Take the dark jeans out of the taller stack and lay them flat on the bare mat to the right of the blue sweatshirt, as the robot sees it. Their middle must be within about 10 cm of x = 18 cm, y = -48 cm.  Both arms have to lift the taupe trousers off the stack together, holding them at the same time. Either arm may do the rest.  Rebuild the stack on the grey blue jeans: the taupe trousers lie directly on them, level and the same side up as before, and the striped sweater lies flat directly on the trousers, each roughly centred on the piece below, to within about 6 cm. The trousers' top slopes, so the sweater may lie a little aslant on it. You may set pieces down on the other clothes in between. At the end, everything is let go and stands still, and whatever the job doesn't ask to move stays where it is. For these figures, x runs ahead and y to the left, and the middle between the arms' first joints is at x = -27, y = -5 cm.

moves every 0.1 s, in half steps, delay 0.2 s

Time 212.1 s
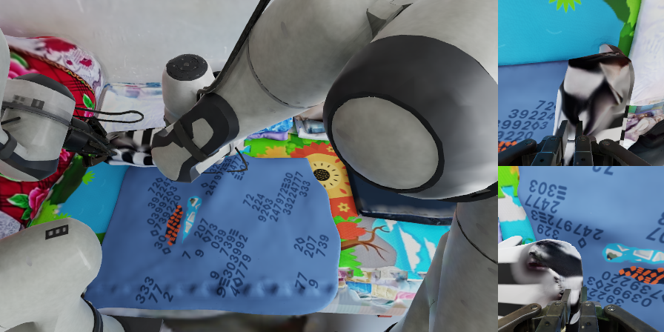C548 R462653394485595528490526404013e539530301 L411651402530584545489456589013e428520293

R508394559506496499490 L507396563
R509394563506496499490 L509396565
R511394566506496499490 L509396567
R511392568506496499490 L509396569
R511394570506496499490 L510396572
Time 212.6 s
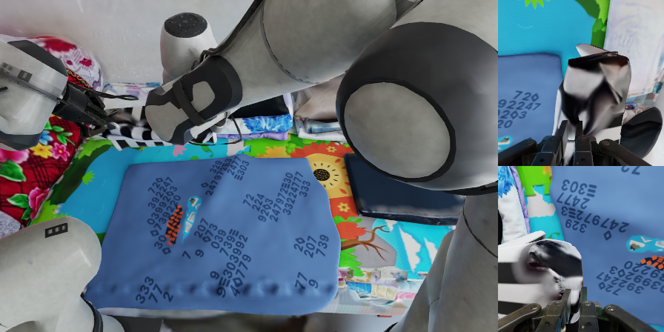C548 R462638405484594530490528405013e542529302 L411637413531584545489456589013e429520291

R511396570504498498490 L510400574
R510400574504498498490 L510404577
R508404575504498498490 L507408581
R505410581504498498490 L507414585496498496490
R505414585506500499490 L504418591496498496490
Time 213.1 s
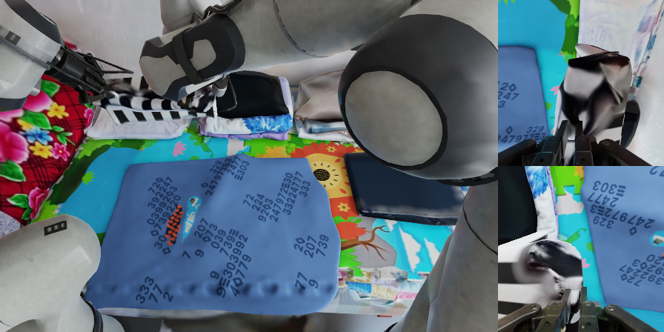C548 R464622418484593533490531406013e543530304 L412621425530583546489455589013e429520292

R509420587506500499490 L508426593496498496490
R514424590506500499490 L514430594498498496490
R525430589 L524434593499496494490
R533432586504500498490 L532436592499496494490
R545436583504500498490 L545440587500496496490
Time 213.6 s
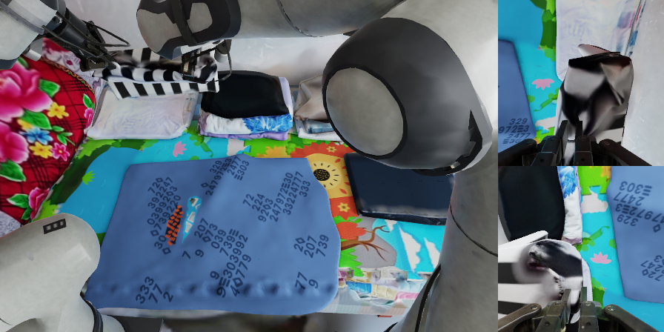C548 R465609431484592536490534407013e542532308 L414608438530583546489455589013e425521298

R554440580506500499490 L553442586
R567446572 L566450578
R575452565506502499490 L577454573502496496490
R586458556 L588460564504496496490
R595462549 L596464557506496497490
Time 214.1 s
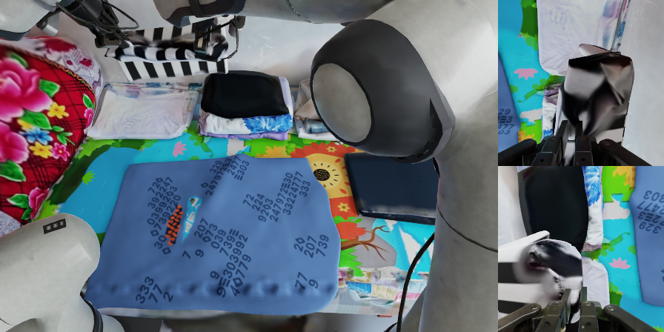C548 R473602444485591538491537408013e542534313 L422600451531583546488455589013e421522306

R601464537504502500490 L601466547506496497490
R606464526 L606466540504498496490
R577466510 L579468529
R579466498 L582470521
R583466491 L587472515502498498490
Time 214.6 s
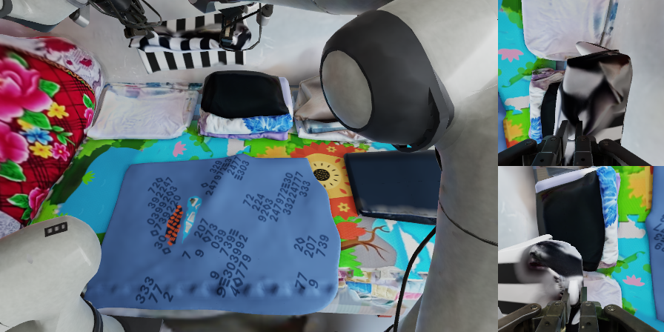C548 R489599453487591540491539408013e545534315 L438598458531582549487453587012e420523310

R572468488504500504490 L573476514
R584468487504500504490 L585476511
R590468484506500505490 L591476510504496498490
R574470486506500505490 L577476512504496498490
R582470485505500507490 L585476511504496498490
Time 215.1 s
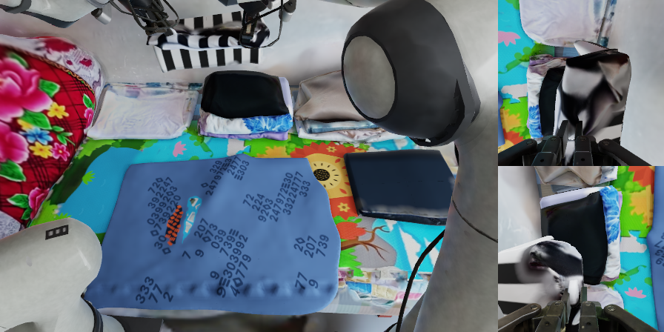C548 R502598454488591540491539408013e550531313 L450596459531582549487453587012e422523311

R588470483505500507490 L589478510504496498490
R572470484505500507490 L575478512504496498490
R580470483505500507490 L583478511506498497490
R586468483507500507490 L589476512506498497490
R572468484508500505490 L573478514504498496490
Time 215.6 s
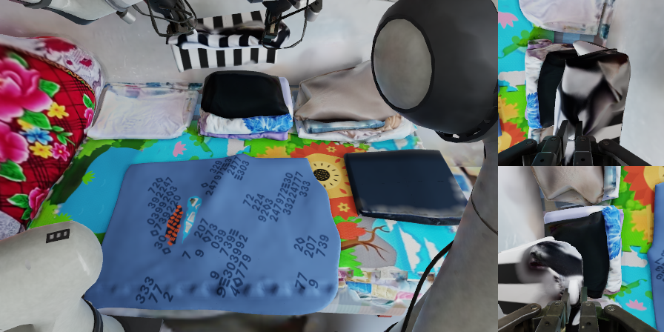C548 R515598453488591540490539409013e555528310 L464596458530581550487452587012e423523311

R580468483508500505490 L583476513504498496490
R586466483508502505490 L589476514504498496490
R572468484506500505490 L575476514504496496490
R582466483505500507490 L583476513504496496490
R588466483507500507490 L589476514504496496490
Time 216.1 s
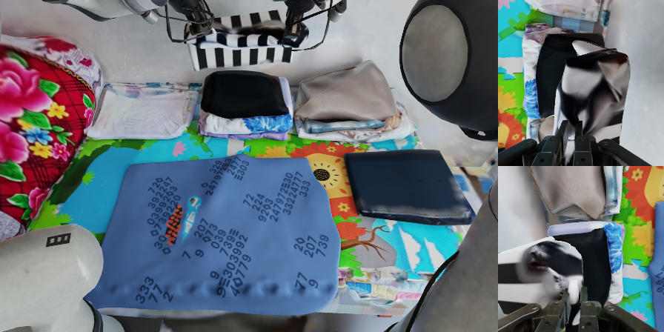C548 R528597453489590541490541409013e560526308 L477595458530581551487451586012e424524313

R572466484507500507490 L573476514504496496490
R578466482507502507490 L581476517505498494490
R584466483507502507490 L587478517507498495490
R566468485507500507490 L569478518504498496490e511512527
R574468486507500507490 L576478518505496494490
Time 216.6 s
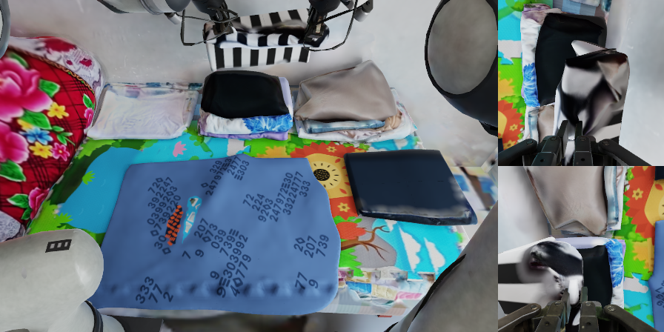C548 R542597453489590542490541409014e564525306 L490594457530580552487450585012e425525317

R580468487507500507490 L582478519506496497490
R592470488508500505490 L595478518506496497490
R600470489510500505490 L603478519506496497490
R602470489510502505490 L604480521507496495490
R600472491509502507490 L602480523507496495490
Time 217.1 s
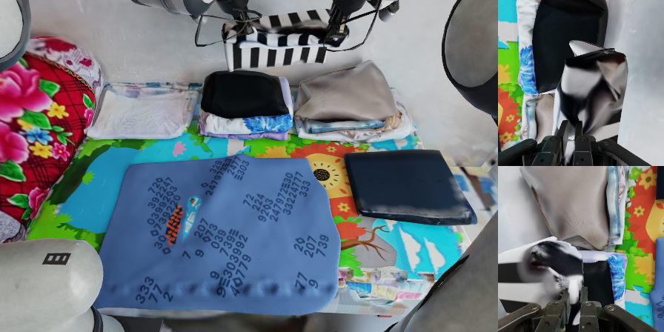C548 R556596453489590543490542410014e567524305 L504595457530579553486448585012e428527321

R598472490509502507490 L600482525507496495490
R595472492509502507490 L598482527506496497490
R595474494510502505490 L598482527506494497490
R595474494508500505490 L596480526506494497490
R593476496508500505490 L596480526506494497490
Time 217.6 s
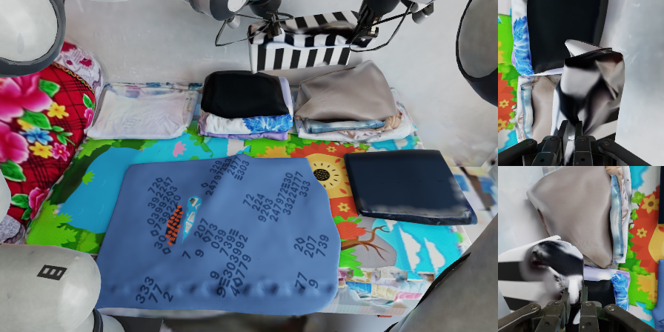C548 R574597453488589544489543411014e570524304 L523595458530577556486446583012e433532328

R593480498508500503490 L596480526506494497490
R595482500506500503491 L598474527506494497489
R596486502504500500491 L600470527506496497490
R572486504502502500491 L572466526506496497490e550536522
R564486505 L565466527506494497490e550536518
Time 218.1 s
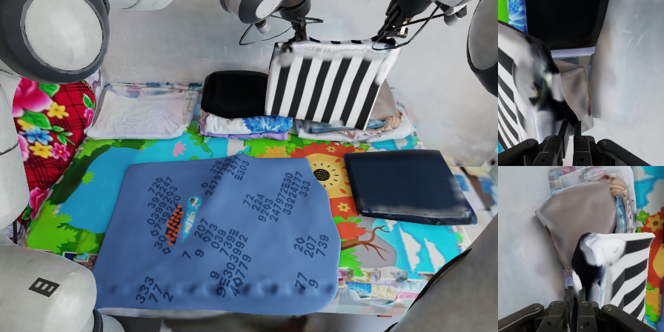C548 R591596453487587548488546412009e573524305 L539598459530577557485445582010e441538335

R555484508 L559468529508494497490
R550488505500496500491 L552464524507494495490
R550488503e513504513 L552462522507496495490
R544488503e515504510 L548462521507496495490
R540486502 L542462523507494495490
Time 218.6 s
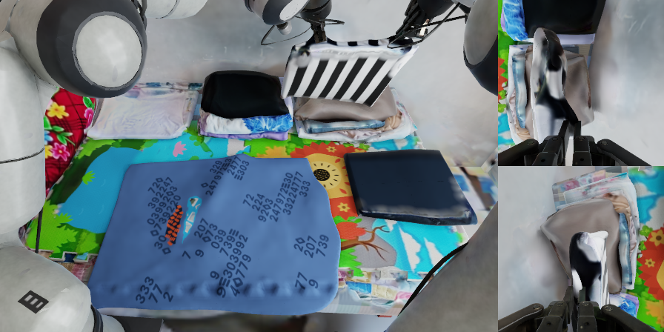C548 R602596454488586549487548413009e574525307 L550599460529576558485444581010e449543338

R530484501 L534460522507494495490
R526484503502498500491 L528460523507494495490
R522484502 L524460523507494495490e528518501
R522486502 L524460523507494495490e530518499
R522486502 L524460521507494495490
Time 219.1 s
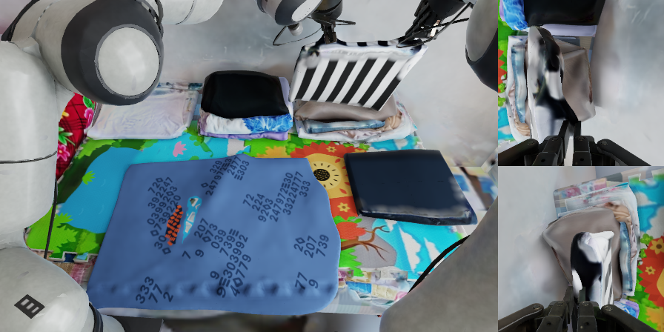C548 R608597454488586549487548413009e575526308 L556599460529576558485444581010e453547339

R522486500 L526462519505496492490
R522486498 L524462519503496492490
R516486500 L520464518501496490490
R512486499 L514462516501496492490
R508486499 L510462515501496492490
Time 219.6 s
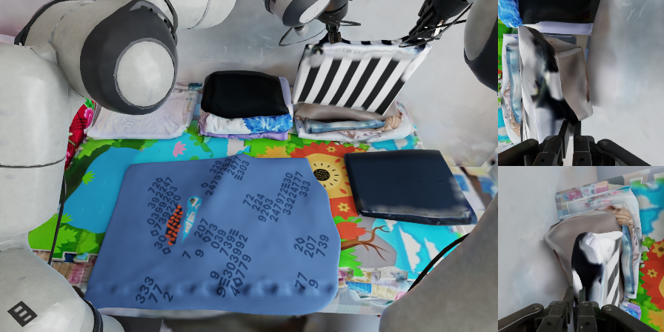C548 R611597455488586550487548414009e575526309 L559599461528575560486441580010e456548339

R506486497 L509462513501496492490
R506486497 L509462513501496492490
R506486497 L509464513501496492490
R505492494 L507468513503496492490
R503500494 L505474513503498494490
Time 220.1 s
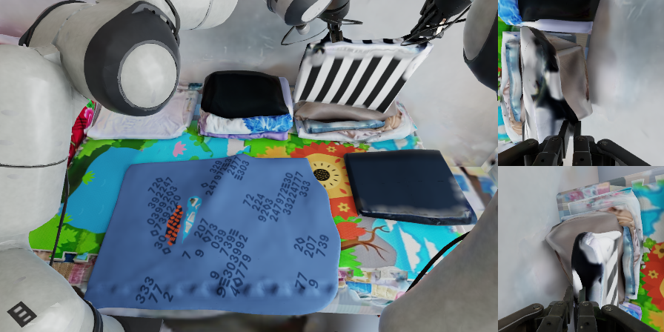C548 R612595455488586550487549414009e576526310 L560598461528575560485442580010e457549339

R499508492 L503482510
R497512492 L501488508
R497512492 L501490506
R497512492 L500492504
R497510494 L500494504
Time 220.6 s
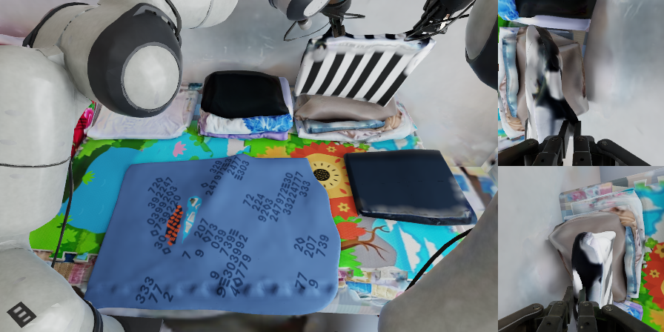C548 R612593455487585551487549414010e576526310 L560595462529574561483442579010e457550339

R497510494 L500494502
R497508494 L500496502
R499508494 L500496502
R498506496
R498504496
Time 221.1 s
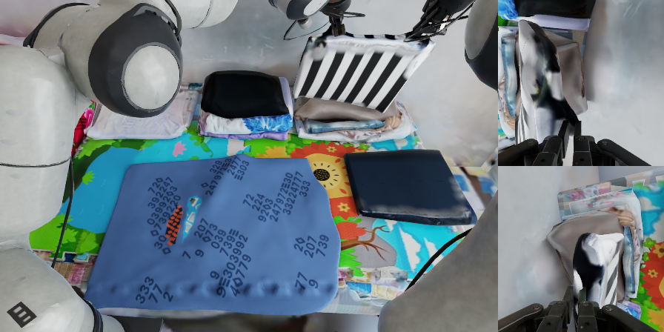C548 R612594455487586550488549413010e576526310 L560595463529574561482442579010e457550339

R500502496
R500502496
R500502496
R500502496
R500502496
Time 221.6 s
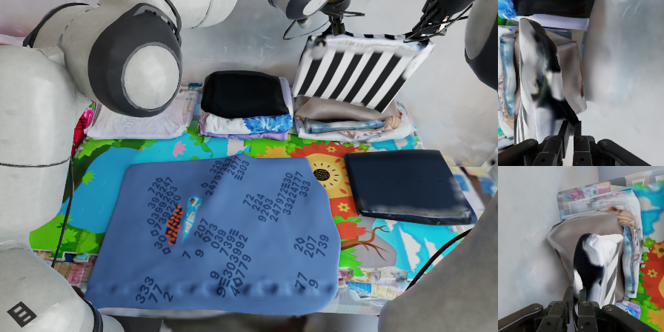C548 R612594455487586550488548413010e576526310 L560594463529574561482441579010e457550340

R500502496
R500502496
R500502496
R500502496
R500502496
R500502496
hold
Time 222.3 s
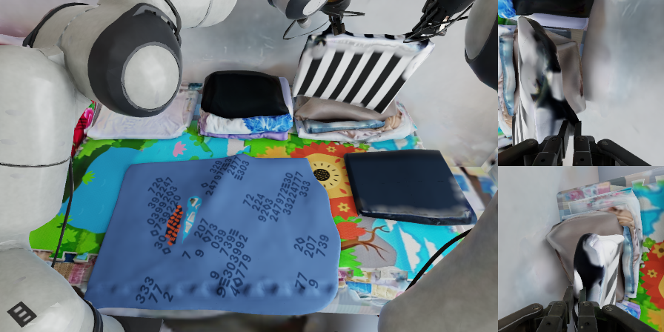C548 R612594455487586550488548413010e576526310 L560594463529573561482441579010e457550340

hold
hold
hold
hold
hold
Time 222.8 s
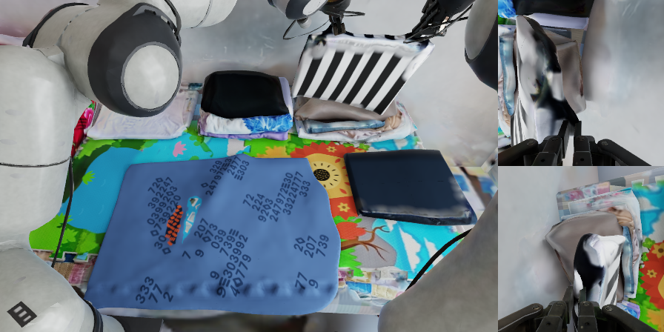C548 R612595455487586550488548413010e576526310 L560594463529573561482441579010e457550340

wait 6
R498496500
R500494502 L502498500500498500490
R501490506 L504496504502498498490
R506484515 L507490511504496496490
R511478525502498500490 L510482519507494493490
R516468538504498500490 L517472530509492489490
R521464551504496500490 L520466542513490489490
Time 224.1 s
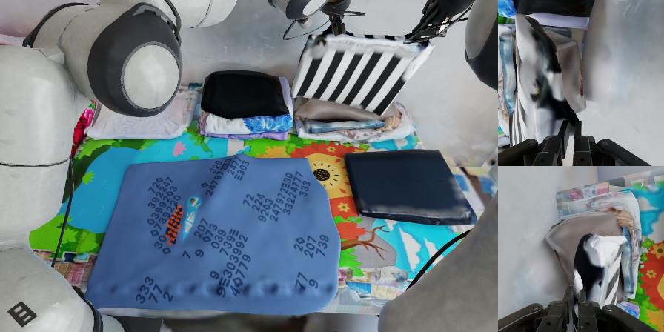C548 R612595455487586550488548413010e576526310 L561594463530573561481442579011e457550340

R521468563 L520466553515488490490e539540510
R520476571504496502490 L522472561517488490490e545552513
R520490573 L521484563515490490490
R519500570 L522492561511490491490
R513512564 L516502556509492493490
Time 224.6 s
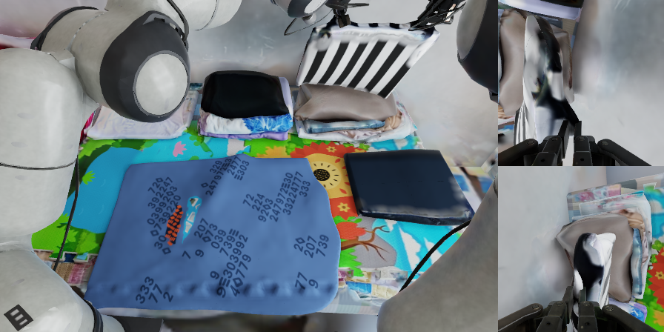C548 R615588460486584552490551415011e576528314 L563589468532568566474439575011e460552340

R510518557 L512508552507494493490
R505522545 L510514539505496494490
R504524535498498502490 L507516529504498496490e526534505
R502526516496498504490 L505516513500500496490e521514494
R500526504494496503490 L502516498498502500490
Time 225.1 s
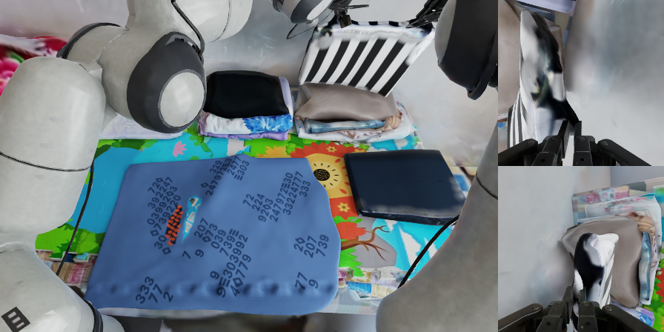C548 R617591466487585552490551414011e576532321 L565592474533565569470438573011e463558343

R498528486489496505490 L500516480494504501490
R493530473487496505490 L497520468490508503490
R490532463483494504490 L493522455484510502490
R487534454482494502490 L490524445480512502490
R486536448480494502490 L489526438476514501490
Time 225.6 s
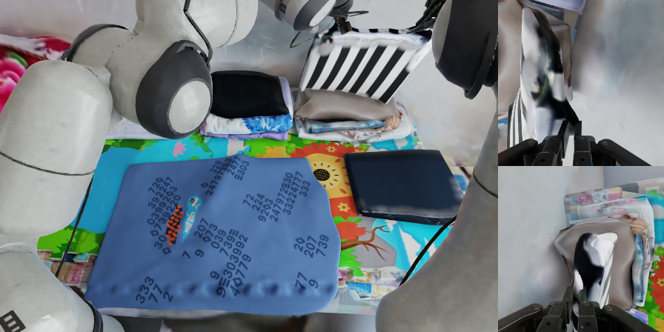C548 R618596464486587548490547412011e576533322 L566596472535567565470442576011e464559343

R486536448480494502490 L487526436475514503490
R486526460484496502490 L488518448481512504490
R488524464486498500490 L489518453483512504490
R490526467486498500490 L491522455483510504490
R489530469484500500490 L491524457483510504490
